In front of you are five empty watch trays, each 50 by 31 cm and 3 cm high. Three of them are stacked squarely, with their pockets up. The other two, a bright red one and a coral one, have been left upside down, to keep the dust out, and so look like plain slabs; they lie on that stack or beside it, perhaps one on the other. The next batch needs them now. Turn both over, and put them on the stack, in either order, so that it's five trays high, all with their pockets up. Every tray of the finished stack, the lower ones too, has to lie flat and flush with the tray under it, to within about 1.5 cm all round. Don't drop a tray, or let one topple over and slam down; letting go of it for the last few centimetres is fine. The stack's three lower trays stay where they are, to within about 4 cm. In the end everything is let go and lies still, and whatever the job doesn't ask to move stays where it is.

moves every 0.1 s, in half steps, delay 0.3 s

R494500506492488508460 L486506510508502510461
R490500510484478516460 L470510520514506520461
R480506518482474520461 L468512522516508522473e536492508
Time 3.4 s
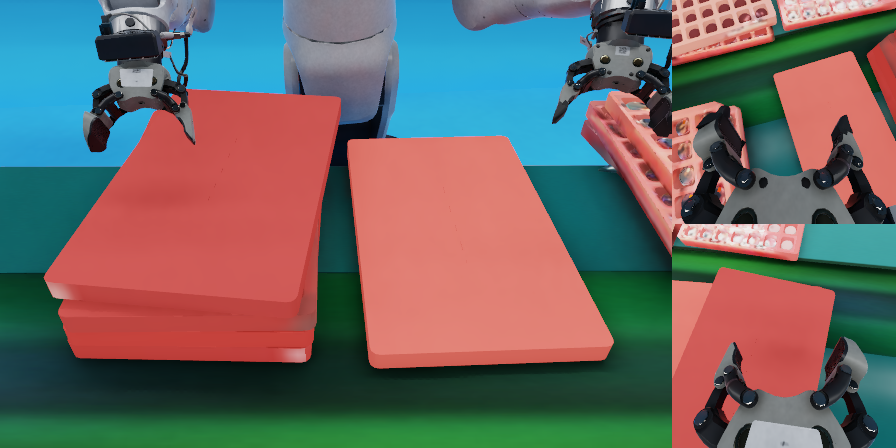C540 R439600404511561422401500486121e427591526 L588594405481561423403501525121e573587520

R482506520482474520480 L470512524516506522492e548490516
R480506520482474520491 L472518528518508520500
R480506520482474520500 L468518526518508520500
R478508518484474520500 L470516524518508522500e544486510
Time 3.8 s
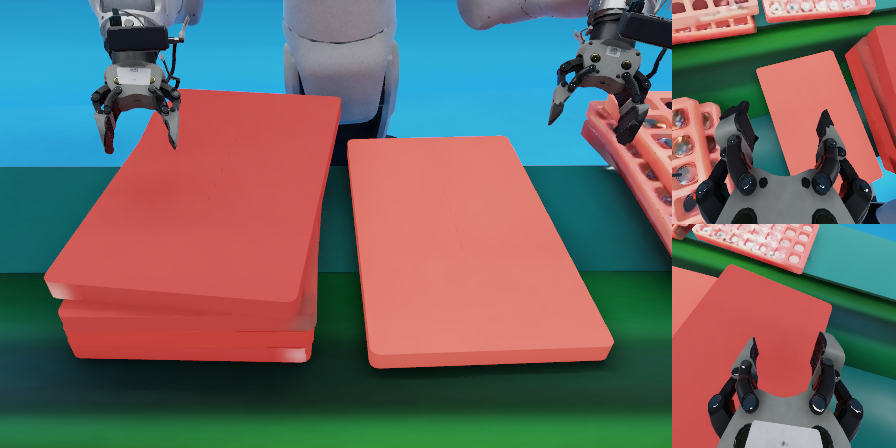C540 R438599405518552417405488471075e421589533 L581595408469564430405485528083e575587520

R480510518484474520500 L470512524518508522500e554482516
R478508518482474522500 L472518528518508518500
R480510520482474522500 L468516526518508520500
R480508518484474520500 L468516526518508522500e538484510
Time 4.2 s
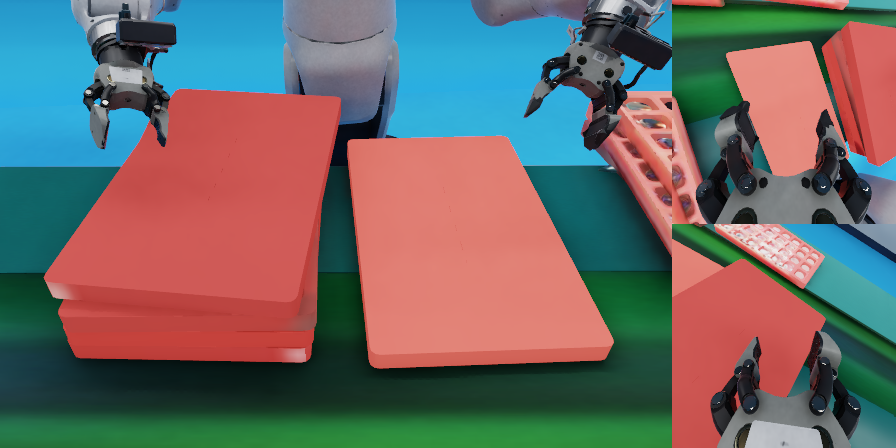C540 R436599408529543414415470457070e411584540 L574598413454565440411465530083e581585521

R480508518484474520500 L468514524518506522500e546480514
R480506516482474520500 L472520528520508520500
R482508516482474520500 L468518526518508522500
R482508516482474522500 L468516524516508522500e530484506
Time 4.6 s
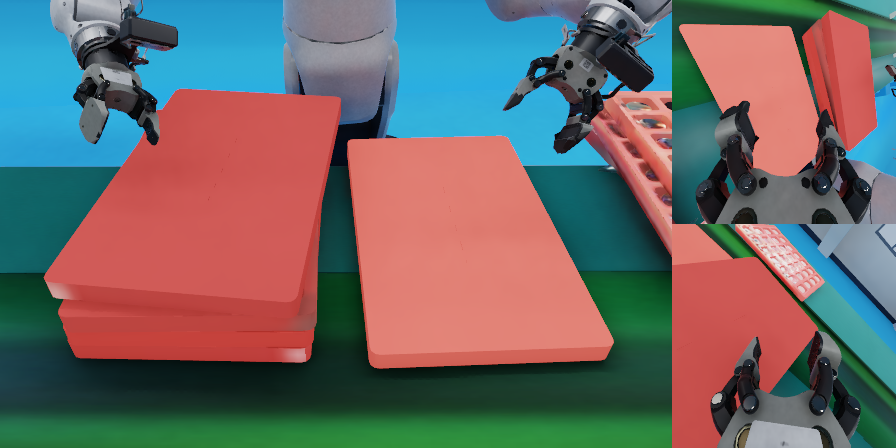C540 R433599411540535415430452447070e402577544 L566600418440563451420447529083e587583523

R480506516484474522500 L466514524516508522500e538480508
R480506516484474520500 L472520530520508520500
R480504516482474520500 L470516528520506520500
R482506516482474520500 L468514524518508522500e524486500
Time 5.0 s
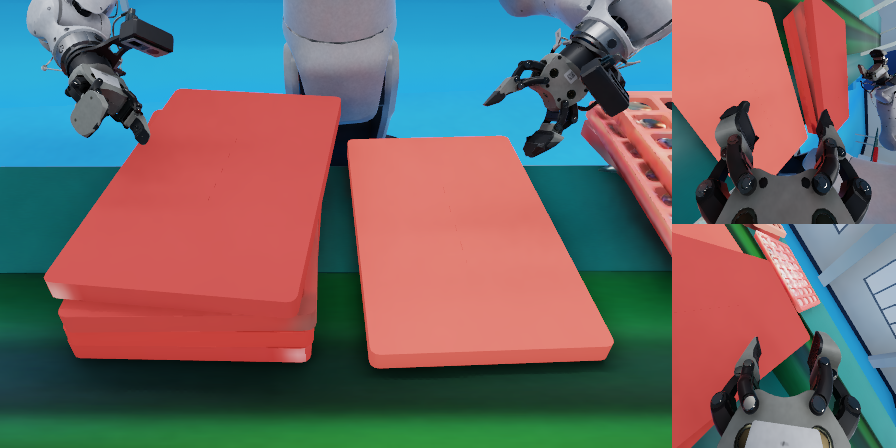C540 R430599415552529420448436443070e394571544 L559603423427556461433431527083e592581524

R482506514482474520500 L462512524516508524500e530484498
R482506514482474520500 L470520528518508520500
R484506516482472520500 L468518528518508520500
R484506514482472520500 L466514524518508522500e514492492
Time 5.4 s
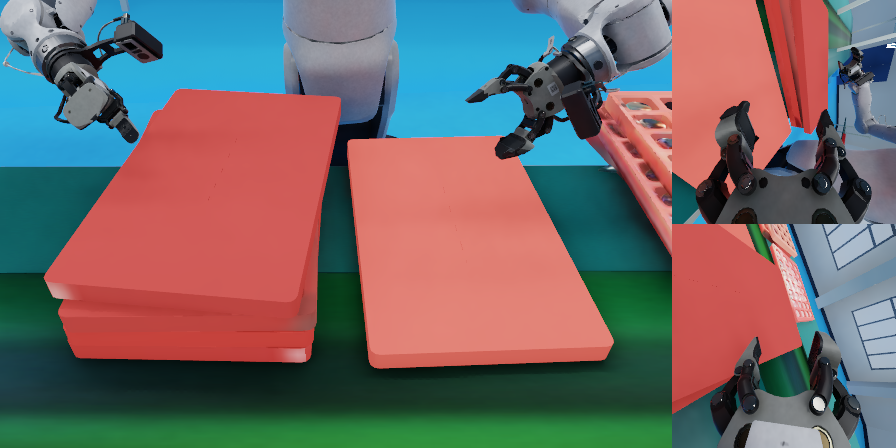C540 R427599418563525427469422446070e386565541 L552605428416547472447418520083e595579524

R484508512482474520500 L460512524518506524500e518490492
R484512512480474520500 L466520526516506518500
R484516512480474520500 L464520526514506518500
R484518512482474520500 L448520524510504516500e500500500
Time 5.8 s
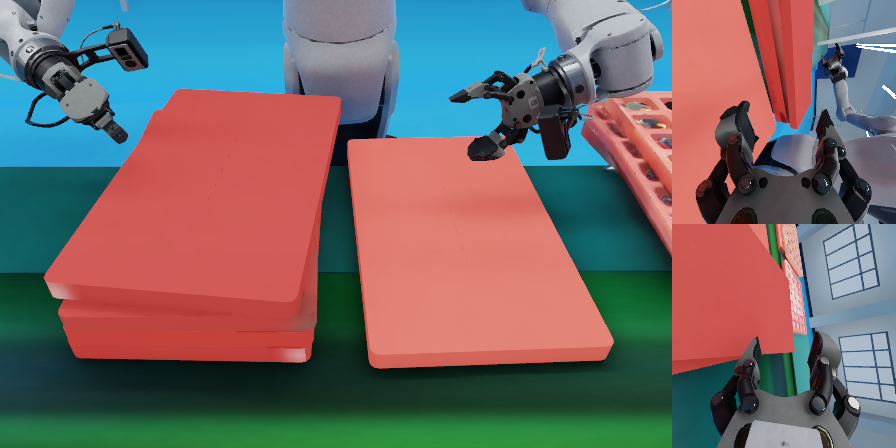C540 R424600421574525437490412454070e381560536 L545608433408535482463408512083e597578523

R486518510482474520500 L434524523506500512500e504498508
R490512504490484512500 L462520522
R490510504490486510500 L462518520
R490514510484480514500 L448520516500496500500e498500512
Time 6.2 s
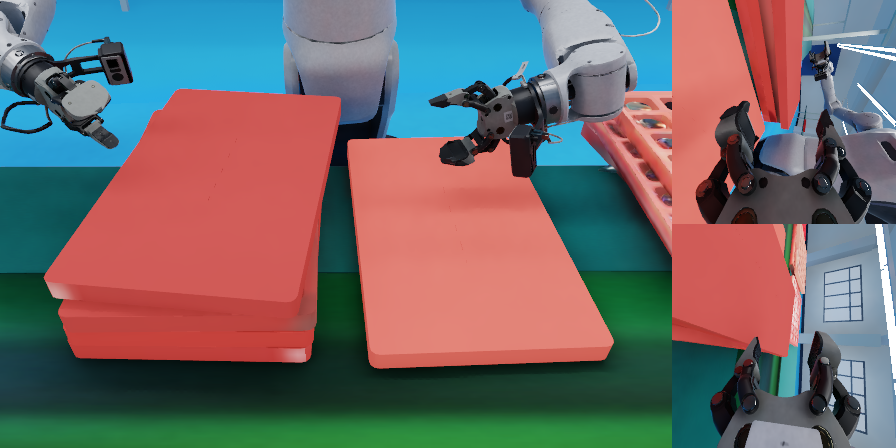C540 R421603424581527449511406468070e378557531 L535611437404525486474403505083e597578522

R490512506488484512500 L448516518e498500510
R490510504490484512500 L450520524502500502500
R490512506488482512500 L452520516500498500500
R490510504488484512500 L444516520500498502500
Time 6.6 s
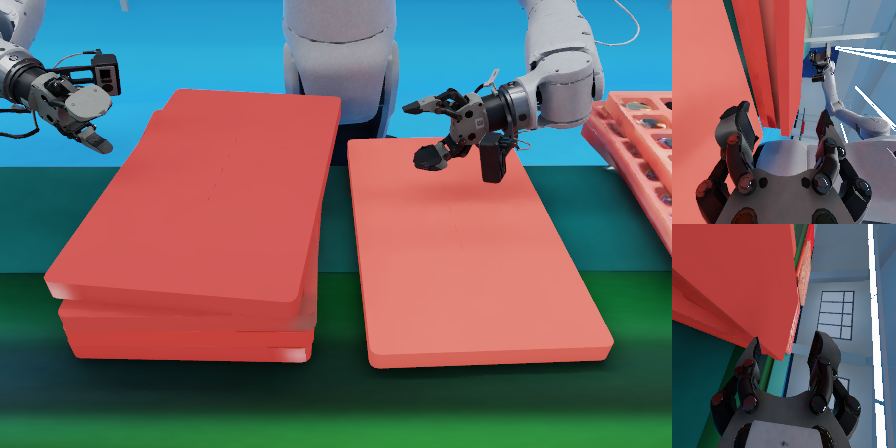C540 R420606426585530456523405479070e377557526 L526615440404524485475403503083e596578525

R494506502492492506500 L466508512
R494504502494494506500 L472506510500498502500
R496506504494492506500e494490488 L472508506
R496506504494490506500 L468508510
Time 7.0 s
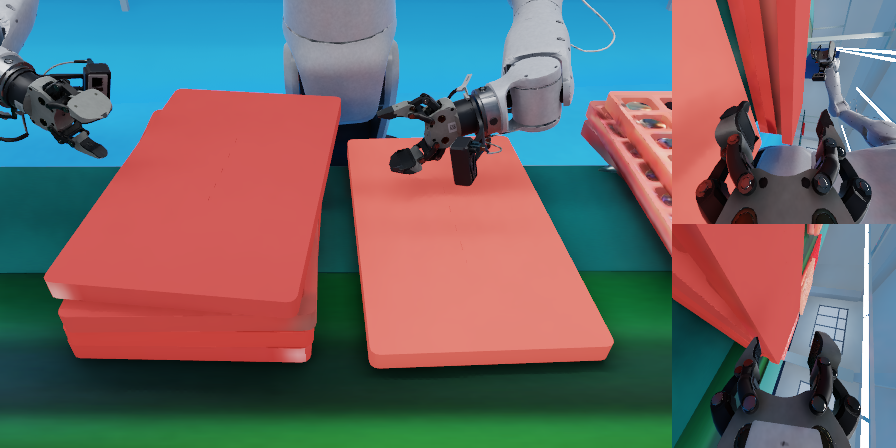C540 R418608427587533464532406490070e377557523 L517619444404524484475403503083e593579527

R494506502496492506500 L474506508500498502500
R496504500496496504500 L480504506
R498502502496496504500 L482502506
R498504504498496504500e492486492 L484502504
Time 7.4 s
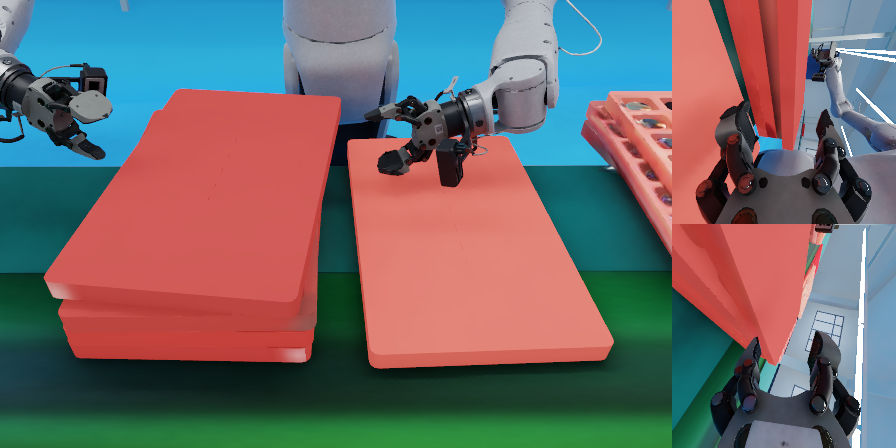C540 R417609428588535467535407495070e376556521 L513621445405524483475403503083e591580528

R496504502498496502500e490484490 L482502504
R494504502498496504500 L482504504498498502500
R496502500498496504500 L486502504
L492502504
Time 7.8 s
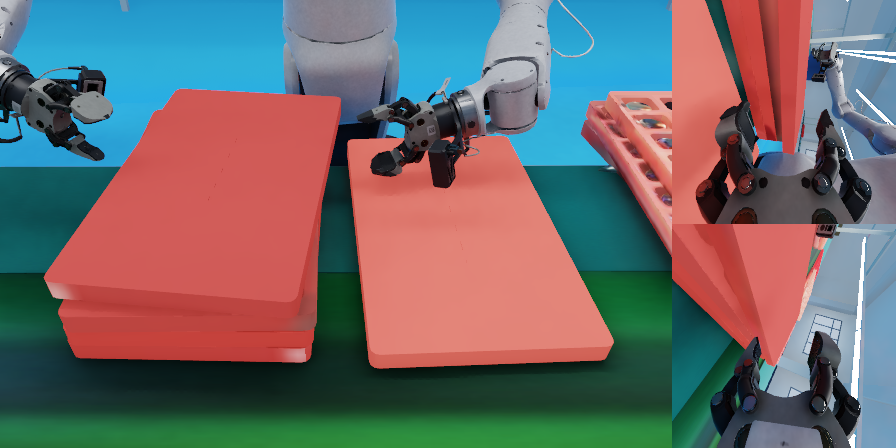C540 R417609428588536469538407499070e376555520 L510622446405524482475403503083e590581529

L494500502
L496498500
L496498500
L496498500
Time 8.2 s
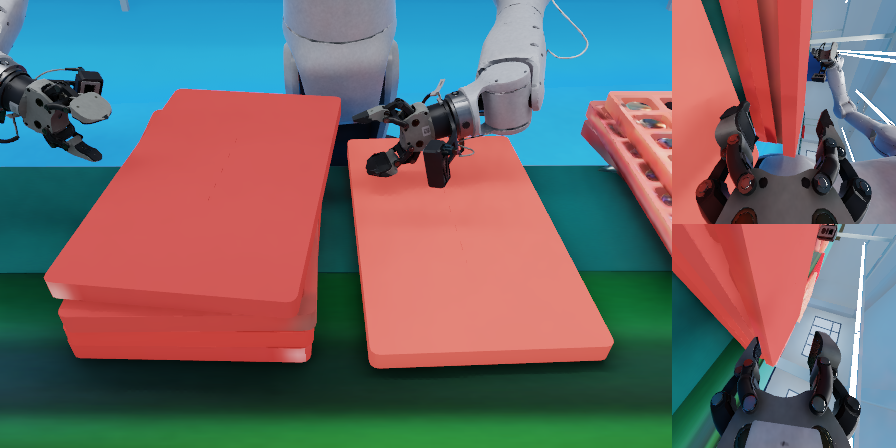C540 R417609428588537470539408500070e375554519 L509623446405524481475403504083e589581530

hold
hold
hold
hold
R518514502 L492502502
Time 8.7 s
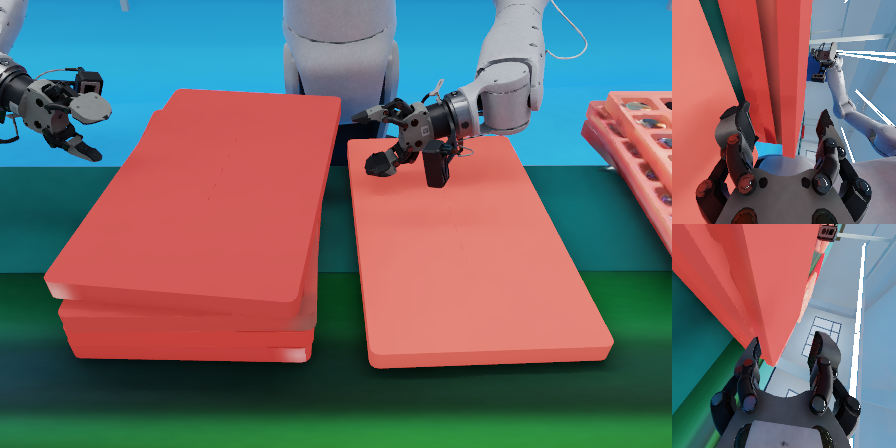C540 R417610428588537470539408500070e375555519 L509622446405523481476403504083e589581530

R534528502 L484504502
R540524502 L478506502
R534512500 L480508500
R530500496 L480506500
R530498498 L480506498
R532500502 L482506498
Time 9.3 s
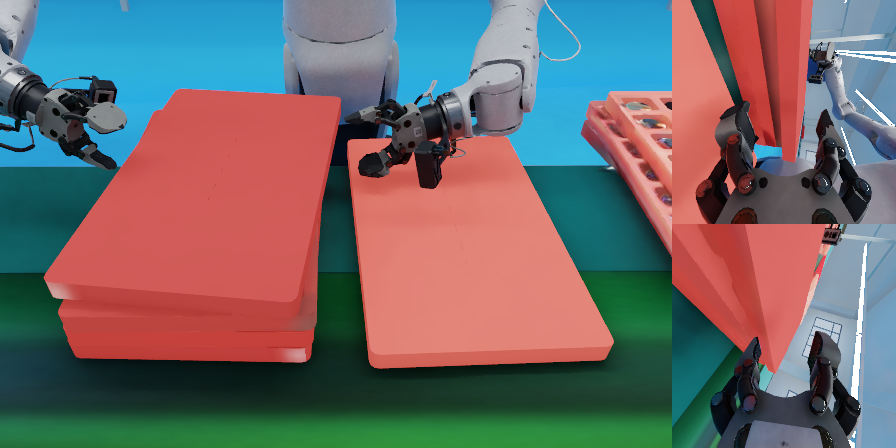C540 R422614429588538470540408500070e376557519 L505623447405523481476403504083e587582530

R534502504 L484504498
R530502506 L488504500
R526502506 L490504500
R522502506 L494504498
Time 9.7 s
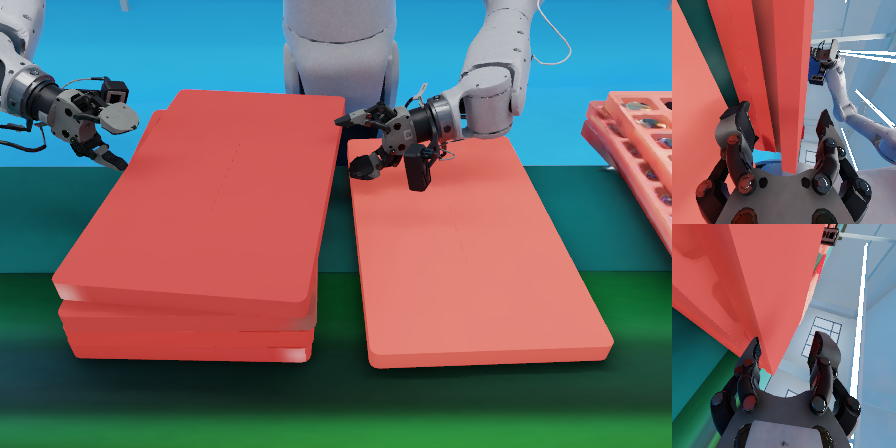C540 R427613428587538469540408501070e377557519 L501624447405523481476403504083e585583529

R520502506 L494502498
R520502504 L494502498
R520504504 L494502500
R520504506 L494502498
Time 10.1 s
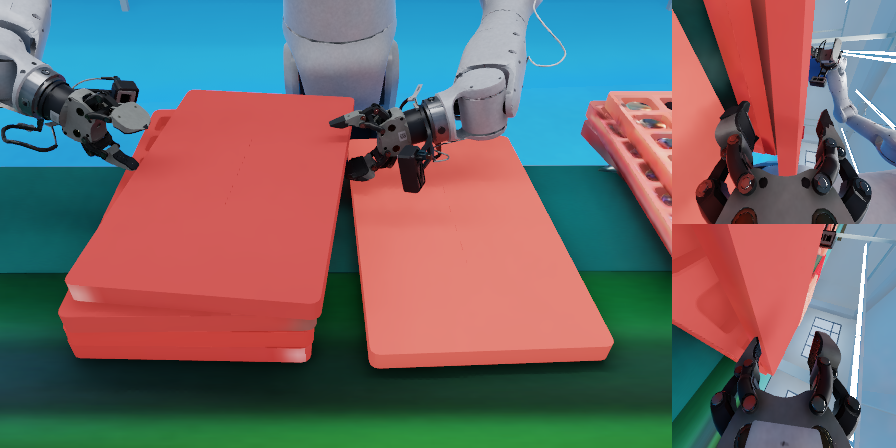C540 R430613428587538469540408501070e377557520 L500625447405523481476403503083e584583529

R516502506 L496500498
R510502506
R506504504
R506504504
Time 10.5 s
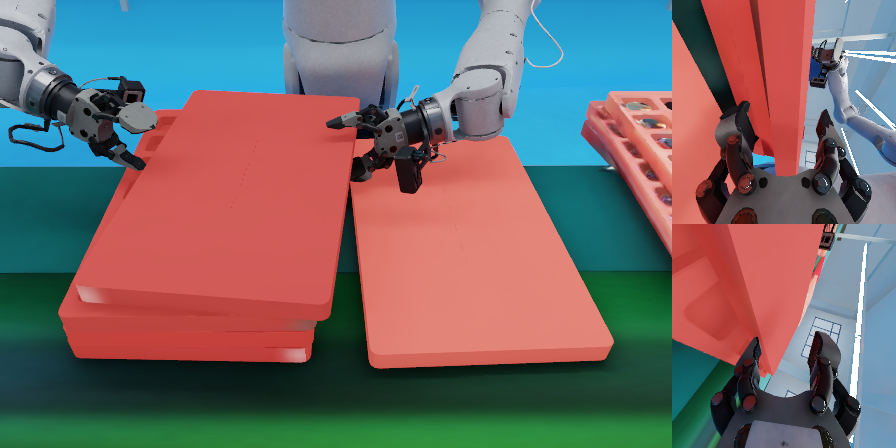C540 R433613428588538469540408501070e377558520 L498625447405523481476403503083e583584528

R506504504
R504502504
hold
hold
hold
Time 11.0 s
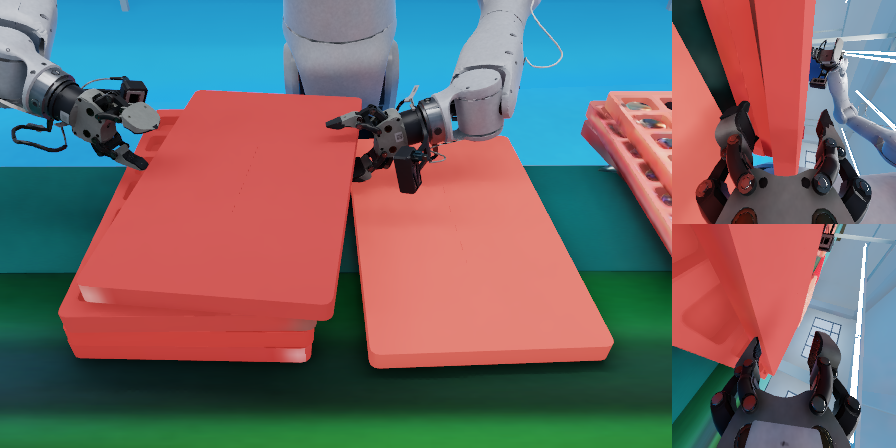C540 R434613428588537470539408500070e377558520 L498626447405523481476403503083e583584528

hold
R496494500500500500520 L500496500500500500460
R492488500500500500520 L500492500500500502460
R486482496498500500513 L502488500500500502460
R482480494 L502486500502500502460
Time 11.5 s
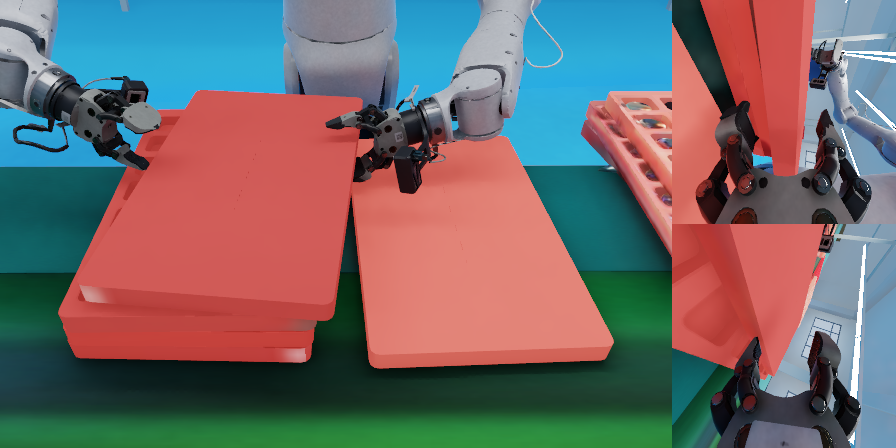C540 R434614429588537470539408500073e377558520 L498625446405523481476403503077e583584528

R484482494 L504476498500500502460
R484482494 L506472498500498502461
R484480494 L510452494500498502462
R482480494 L514436494500498502463
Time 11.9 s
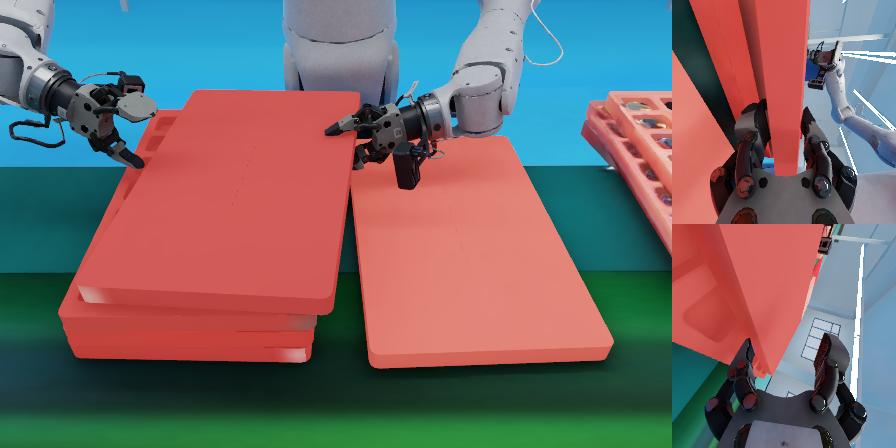C540 R433611429588537471538408500089e376557521 L497622446404522481477403503039e583584529

R488486494 L514460496500500500464
R508472494500500500500 L536480498500500508467
R528454492500496496500 L560482499500500516468
R540454488500492494500 L576480491500500516468
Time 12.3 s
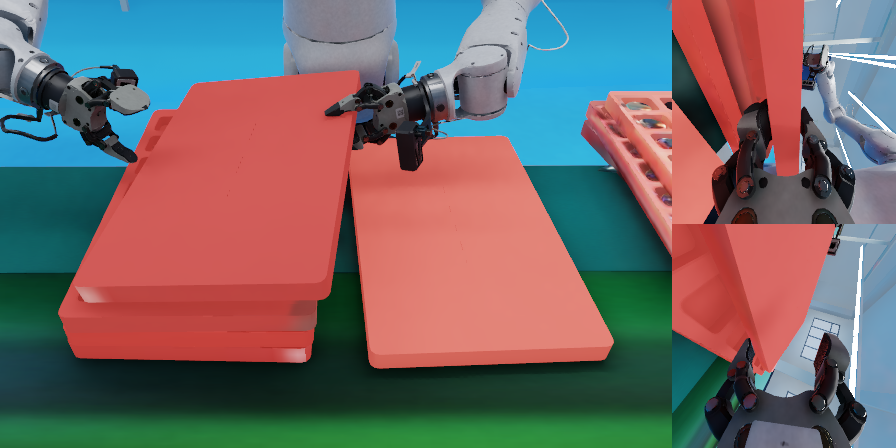C540 R431608429588537471538408500089e375555521 L498612445404519480480402503034e585583530

R546462486500490492500 L576482491500502512468
R530476488498494494500 L550490492e514494496
R532484484498492492500 L550488490500502504490
R544488482502488488500 L564484493500504508490
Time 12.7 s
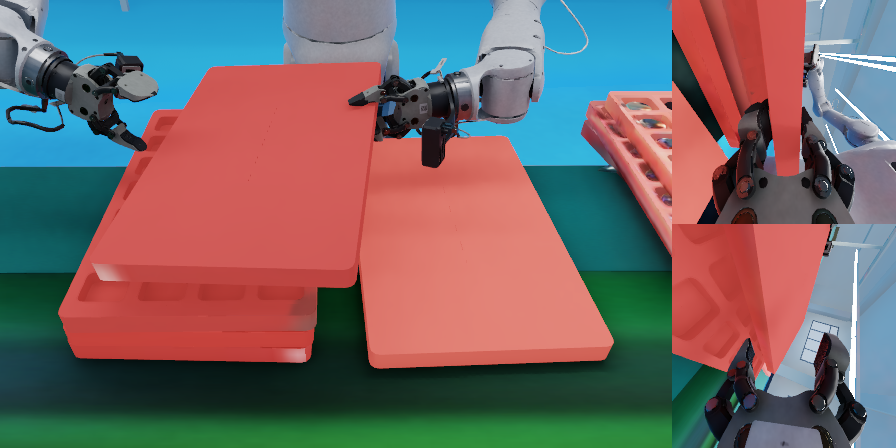C540 R437602428590535475536407500089e375555519 L508607445402509481491400502033e588581531

R536488482500492490500 L554488488
R538492480500490490500 L556490486500502502490
R548498480502486488500 L566484491500506504490e552476470
R542496478500490488500 L558490487e554472472
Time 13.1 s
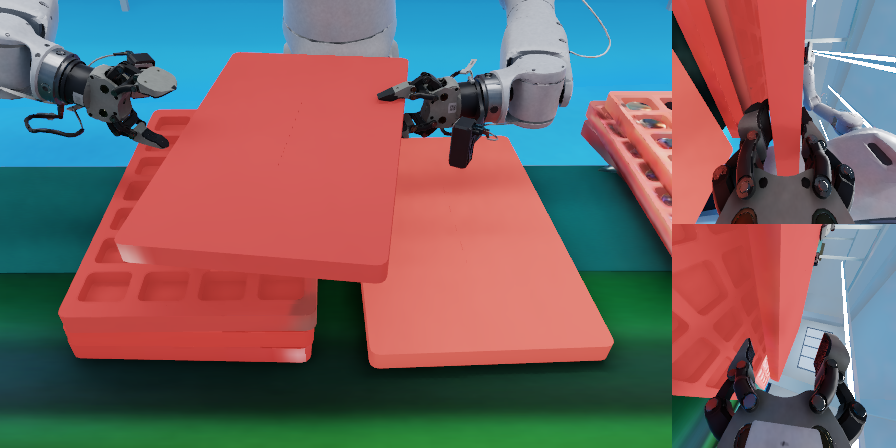C540 R445600427594529482529404501089e379561514 L518605444402504483496400502032e592580529

R538494478500490490500e518512456 L554494490500506498490
R538496480500490490500e518506452 L552490494500508502490
R536496482500490490500 L556486488
R520496486500494494500 L536490490498500502490e538472482
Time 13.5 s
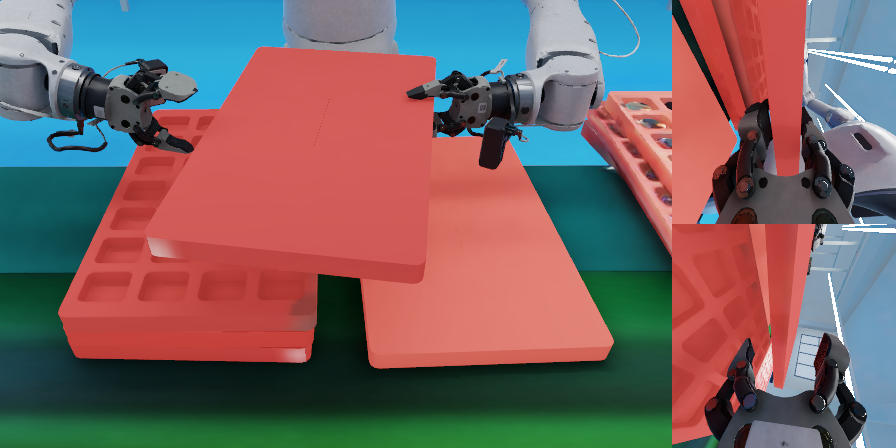C540 R454600425597522491522402501089e385567507 L528603442401501486499400501032e599577525

R516494486500496494500 L530494494e542468478
R516496488500496494500 L530498498500504498490
R518496488500496494500e504492472 L530496496
R514496488500496496500e498486474 L526492494500502500490
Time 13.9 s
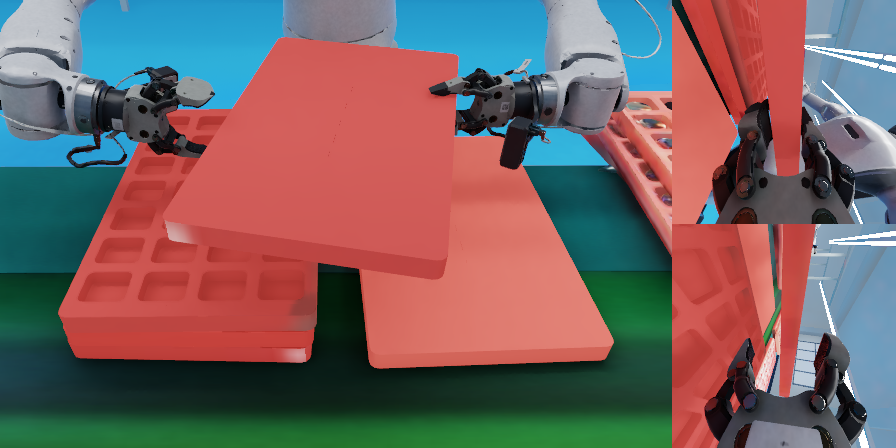C540 R461600423599516498516401501089e388569500 L536601440401499488501400501032e603574521

R506500490 L524492494e528474482
R504498490498498498500 L522494494498500500490e532470480
R506498492 L520498498
R508496490500498498500 L518496498500502500490
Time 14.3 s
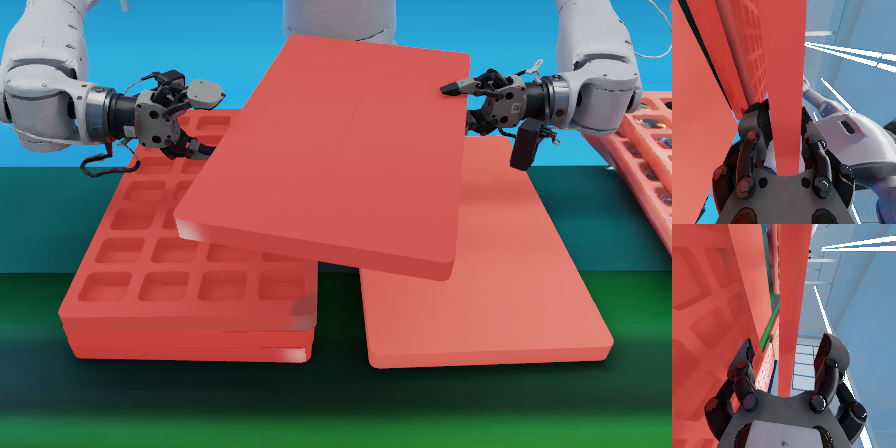C540 R465600422599513502513401500089e390569496 L540600440401498490502400500032e607571519

R508496490500498498500e498488480 L520494496
R504496490e494484482 L516496496e522476484
R494500494 L512496496e522476486
R490498492 L508500500
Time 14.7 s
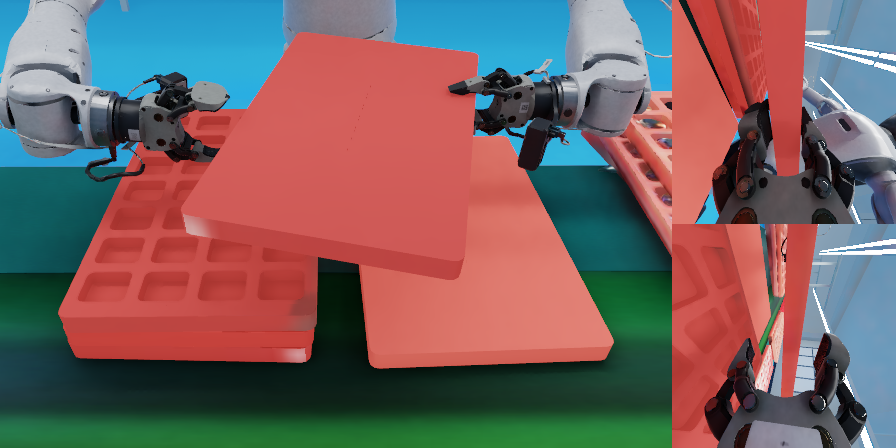C540 R467600422599511504511401500089e392569494 L542600440400498491502400500032e610568517

R492498494 L506498500
R494496494 L508496498
R494496494 L508496498
R496496496 L504498498
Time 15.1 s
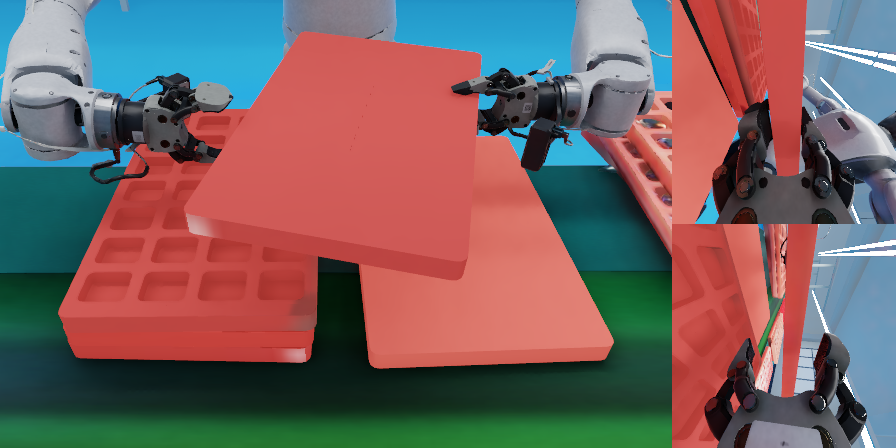C540 R468600421599510505510401500089e391567492 L543600440400498491502400500032e612566515

R496498496
hold
hold
hold
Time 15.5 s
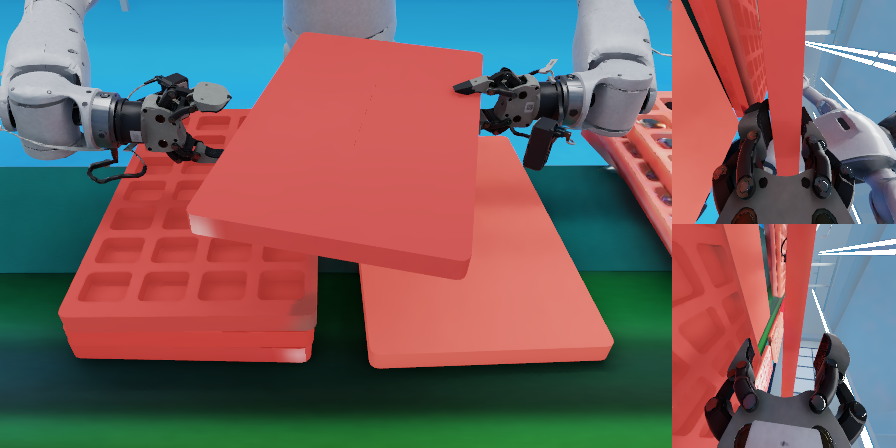C540 R467600421599511504511401500089e391567492 L544599439400498491502400501032e613565515

hold
R528496498502500496485
R550494496502500494485
R558494501502498492490
R536498504
R528500502e504496488
R528500500502498498500e502494488
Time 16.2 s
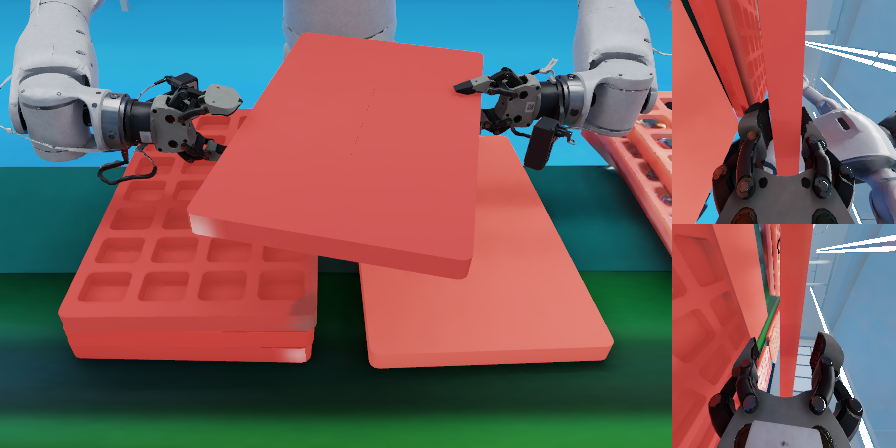C540 R473599420600507503507400500075e393568491 L544599439400498490502400501032e613565515

R528500502502498496500
R524500500
R522500504
R520500504
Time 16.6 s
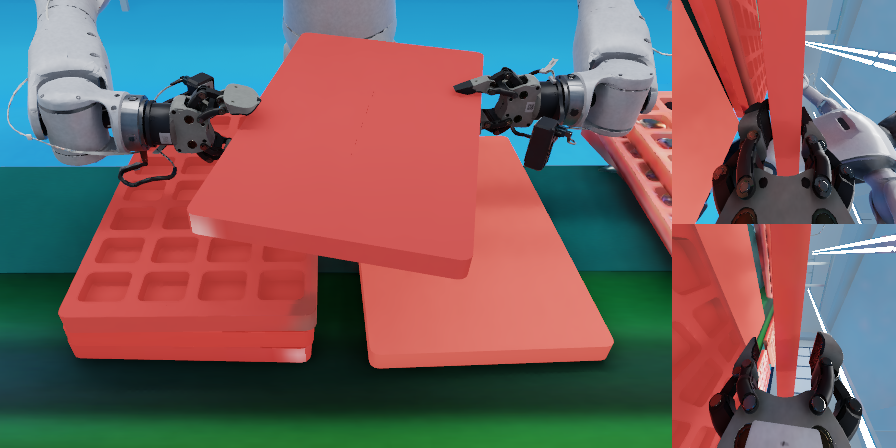C540 R478599420600506504506400499075e394569489 L544599439400498490502400501032e613565515

R518502504502498498500
R518502504
R518500502e502496490
R512500502e498494492
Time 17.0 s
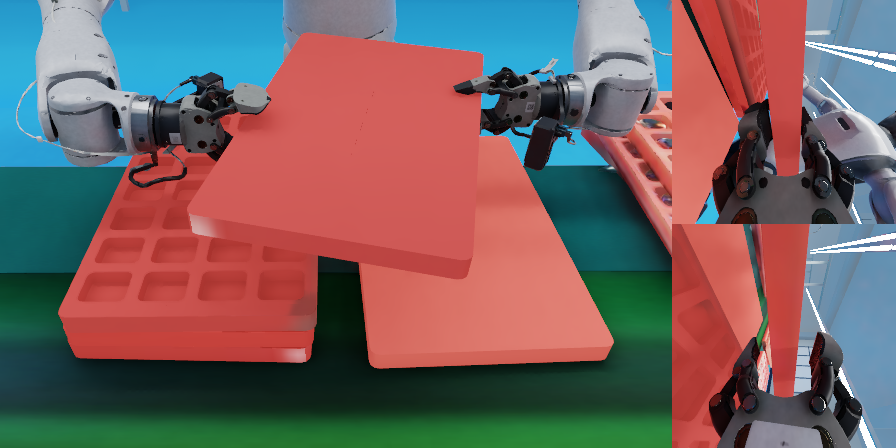C540 R481598419600504504504400499075e395569489 L544599439400498490502400501032e613565515

R504502504
hold
hold
hold
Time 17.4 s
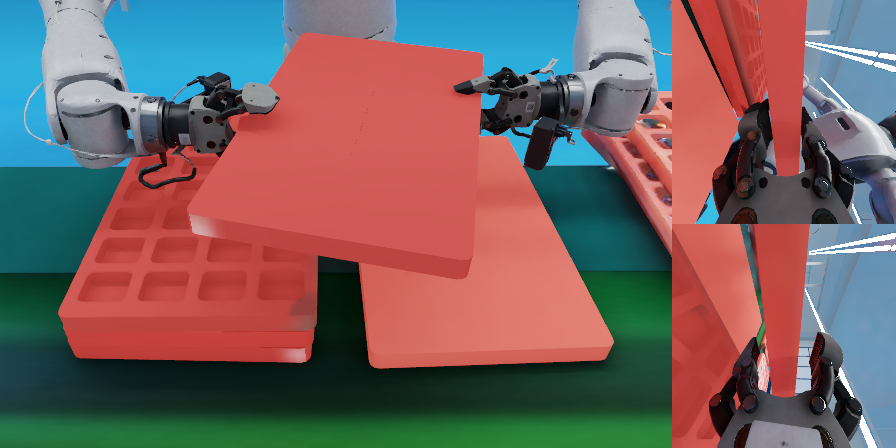C540 R484598420600503504503400498075e396569487 L544599439400498490502400501032e613565515

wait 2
R500500500500500498460
R500500500500500498460
R502502500502500500460
R502500500500500500460
R502500500500500500468
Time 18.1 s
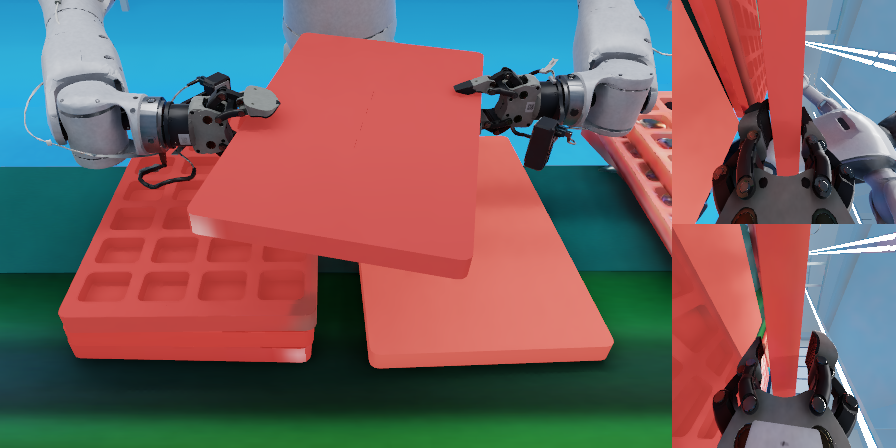C540 R483598420600503504503400498053e396569488 L544599439400498490502400501032e613565515

R502500500500500500469
R502500500500500500469
hold
hold
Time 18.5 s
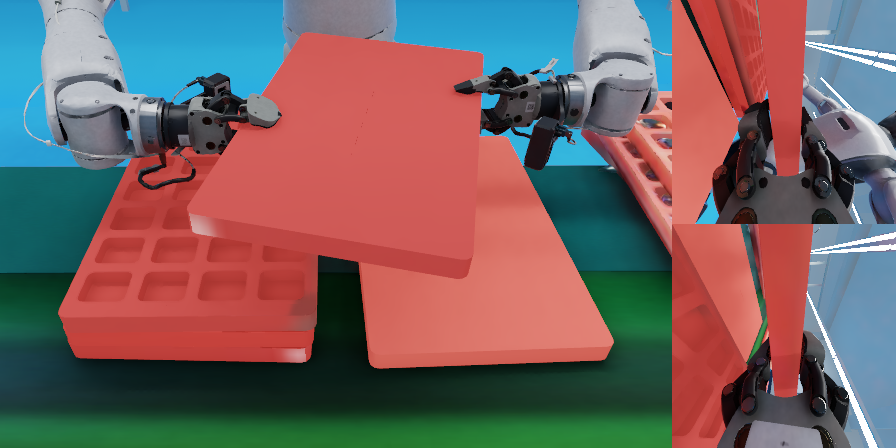C540 R483598420600503504503400498032e396569487 L544599439400498490502400501032e613565515

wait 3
L504500502500500500540
L508500502500500500540
R494494498 L536502504498492492540
R488488494 L564506507498486484540e546446524
R484486492 L570508509498484484540e548438524
R484476488508504494490 L566510515500486484538
R484468488516506488490 L568512521500484482522
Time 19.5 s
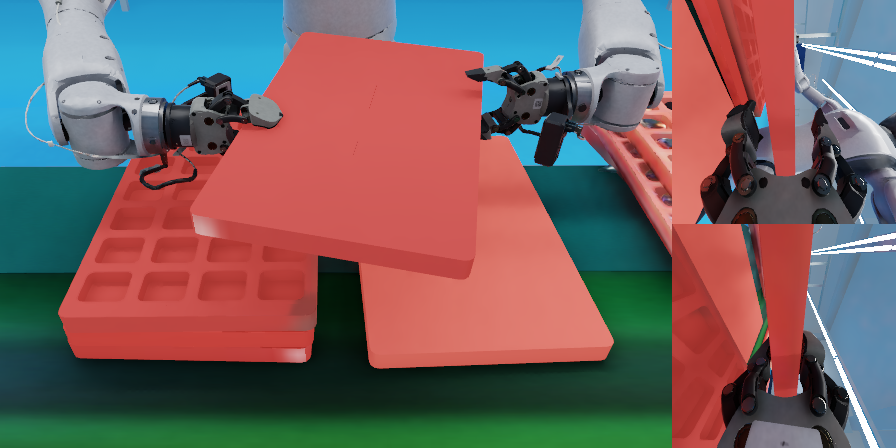C540 R484598420600503505504400497032e396569487 L549598439401500486499400503076e615562517

R486466490518508486490 L574508519498484482509
R490482496512506492490e486490504 L544508516502492490500
R488476494516506490490e484488506 L530512526502486486500
R484464492524508484490 L530514538498478478500
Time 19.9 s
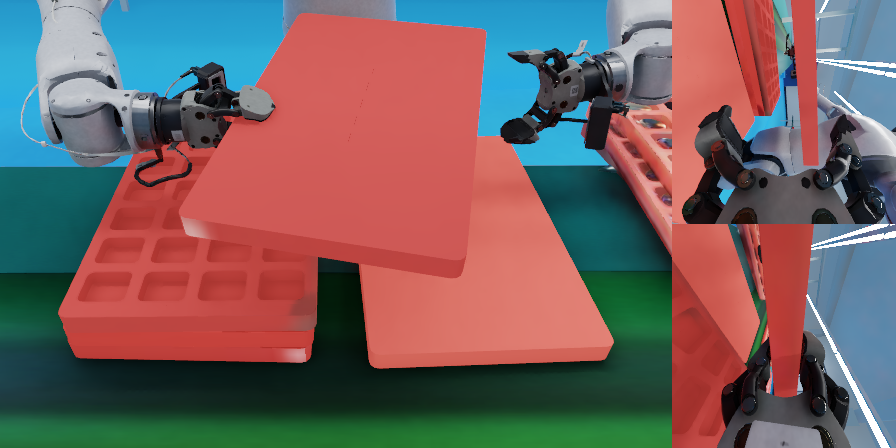C540 R482594418600498502498401489032e395569488 L563599441404511475487401505119e624549522

R482454490528512480490 L536520556498478472500
R482458492530510482490 L533522560500478474500e510416550
R482458492530506480490 L527526566504478476500e481482610
R482458488530506478490 L539520560500470478500e461508646
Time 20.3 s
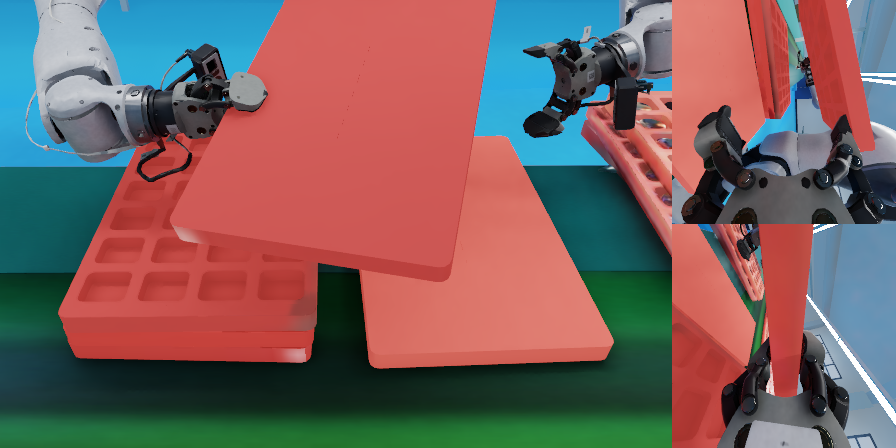C540 R480587417599488496487404474032e393568490 L571600444411521460475403506120e628535529

R484462488530504478490 L533520560500472484500
R484464490528502478490 L518520556502478492500
R484462488528500478490 L507526560506482498500
R484460486530500478490 L503532560506482502500e453514572
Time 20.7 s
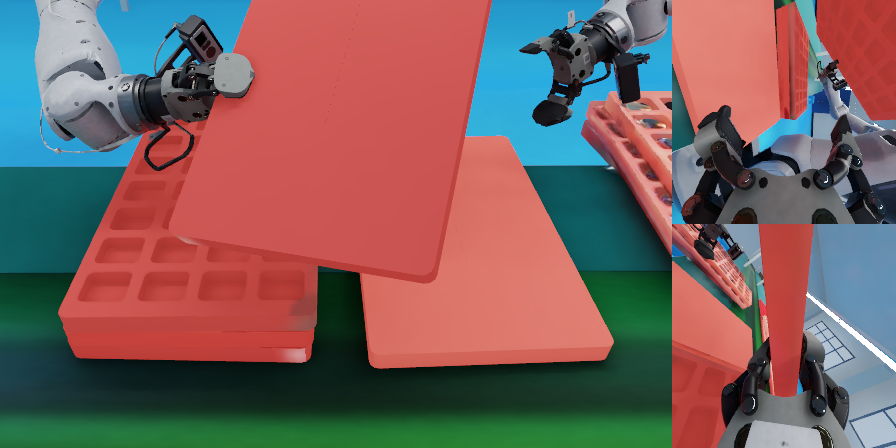C540 R478579415596475487472416454032e391568493 L577604455422535448458409501120e626527544

R486460486528500478490 L499534564508482504500e447520574
R486462490528500478490 L495532562508482504500
R484468492530500478490 L495530562508484502500
R484472494530498478490 L495532564508484502500
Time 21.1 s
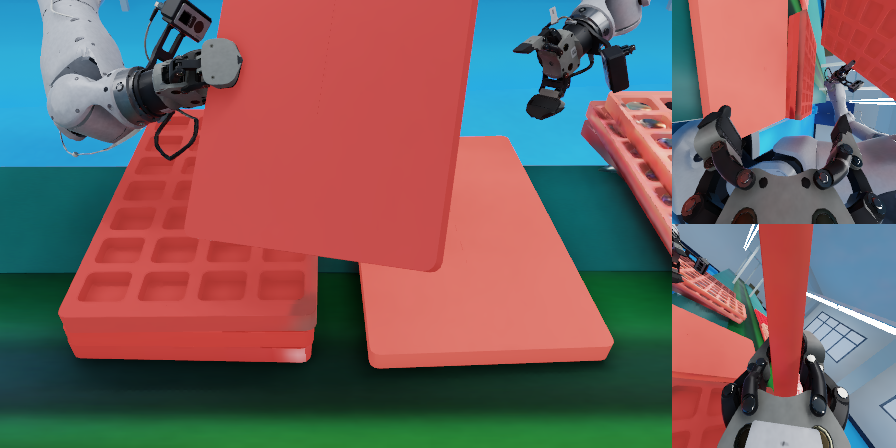C540 R475571413591463480459436435032e391569496 L578610468430538439457410492120e618528560

R486476498528496478490 L497534562508484502500e440514555
R486478500528494480490 L497536560506484504500e436520553
R484480500530492480490 L500546542504486502500
R484482500530494480490 L498554532504492502500
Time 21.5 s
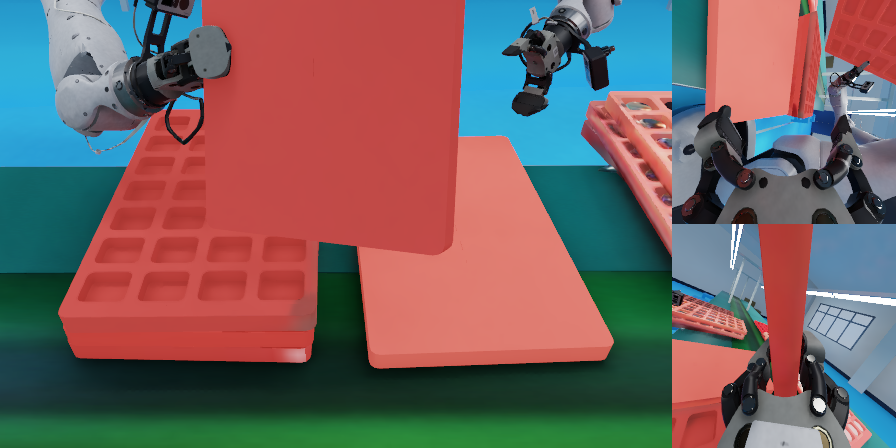C540 R474566411585455472452457423032e390569498 L577615478435540435459410486120e611529568

R484482500528494480490 L498560516502494502500
R486484502528492480490 L498568508e472560498
R482486502532494484490 L496568504e470564494
R480490504534496488490 L494568502
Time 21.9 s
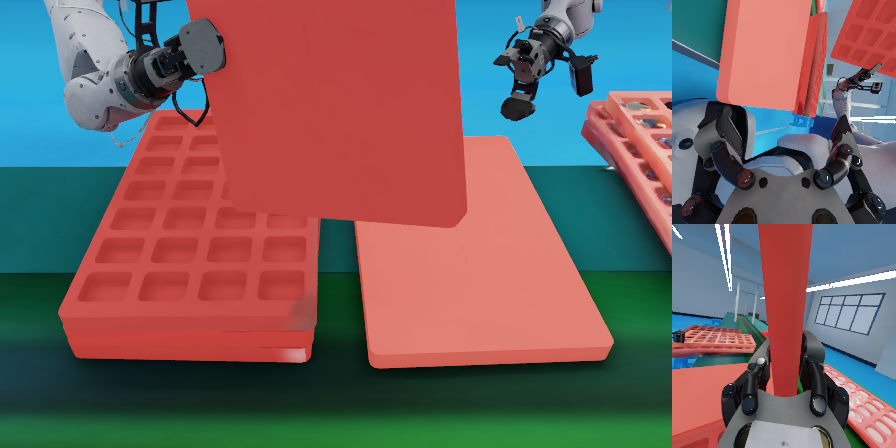C540 R472562412579449465453486413032e388569501 L576625486439541432461410481120e602536573

R478494508534496494490 L494570504
R478498512534496498490 L494570504
R476500512534494500490 L494542504
R476500512536494500490 L494516502
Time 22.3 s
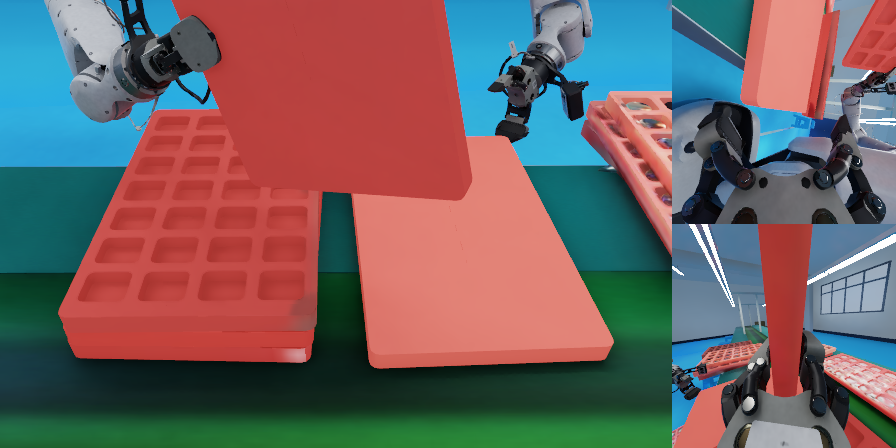C540 R469560412576451457456510411032e385566505 L576637486439540432461410481120e599546572

R476500512536496500490e464448526 L494504504e484508506
R478502512536496500490e468444524 L494504506e482508508
R476502512536496498490 L498504504
R474502512536496500490 L498504504
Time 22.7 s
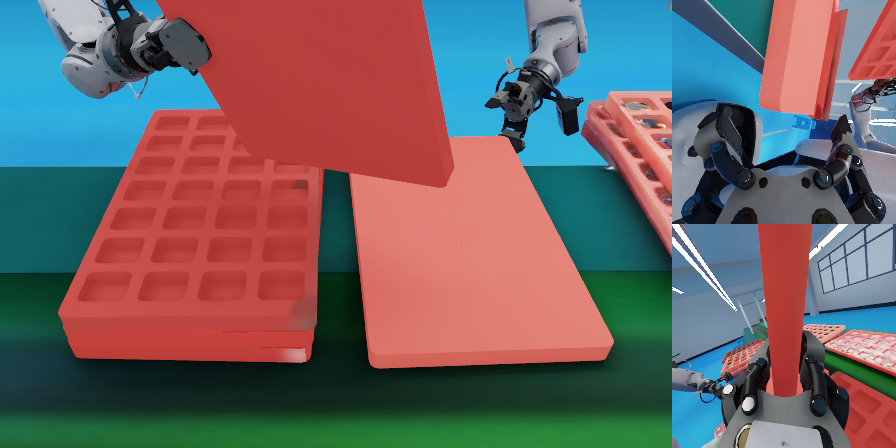C540 R465561414577463448459535415032e377557509 L576643486439540432461410481120e597552569

R470510516536494502490 L498504504
R466516518536494502490 L498504504
R462520518536494502490
R462520520536494502490
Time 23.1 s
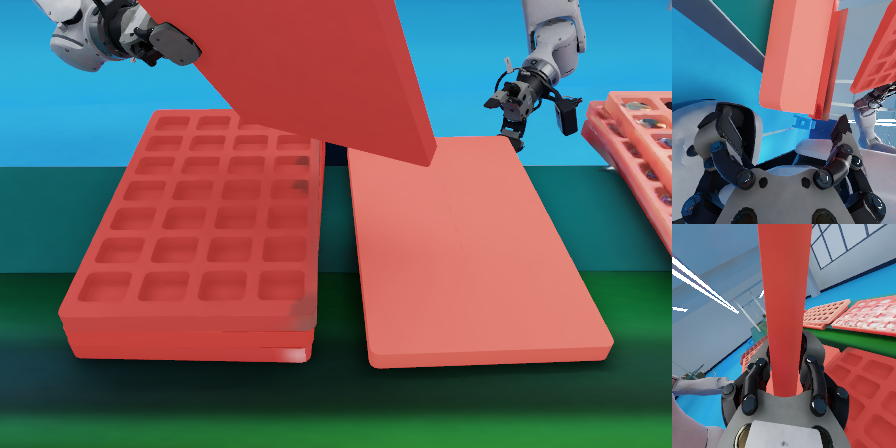C540 R461562416578477442463558427032e371545513 L576643486439540431462410481120e596553570

R462520518536496500490
R462520518536496500490
R454524520534492502490 Le488506504
R448528520532488502490 Le486506506
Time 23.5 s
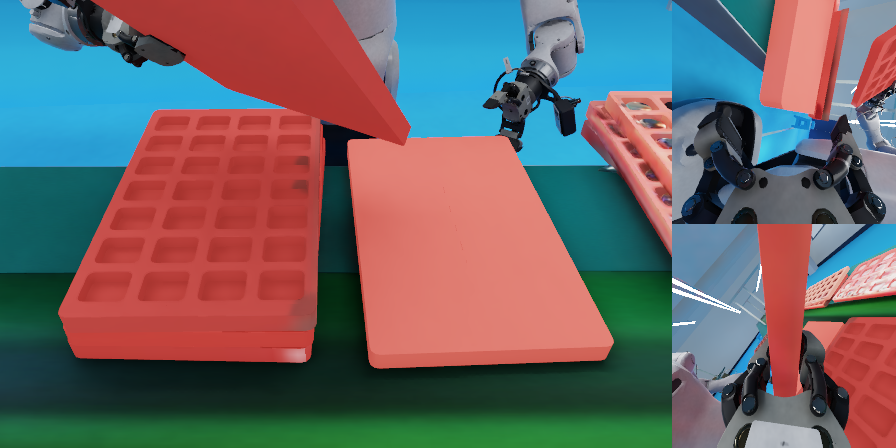C540 R454566419581493441466576444032e368531515 L575644487439540431462410480120e595553570

R438536511526488502490
R434538509520486502490
R438534505516488502490
R464516498508496502490
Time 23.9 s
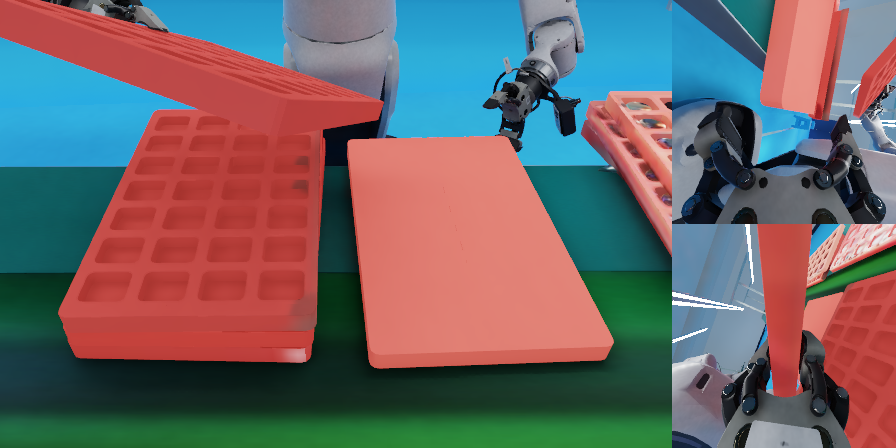C540 R446572424585507448470588463032e367521516 L575644487439540431462410480120e594554570

R470512496504496500490
R470514502506492498490
R466516498506494500490
R472508496504496500490
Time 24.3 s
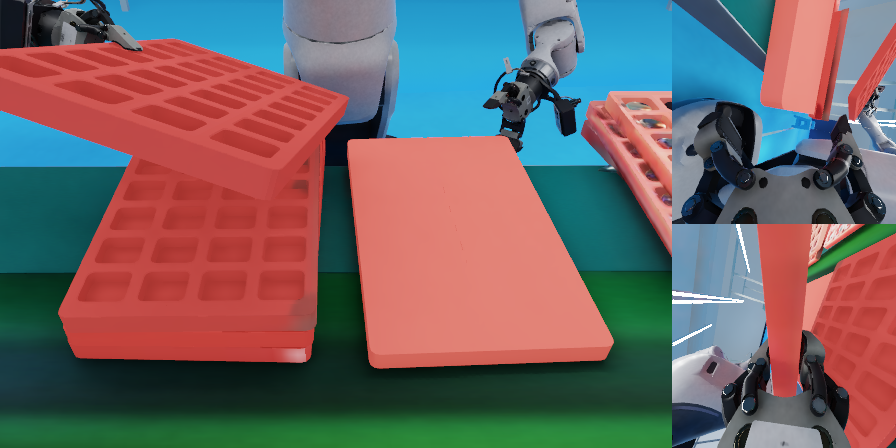C540 R436579427589514457472591471032e367523515 L575644487439541431462410480120e594554570

R478504494502498500490 Le488506504
R482504494502498500490 Le486506504
R484502494
R484500494500500500490
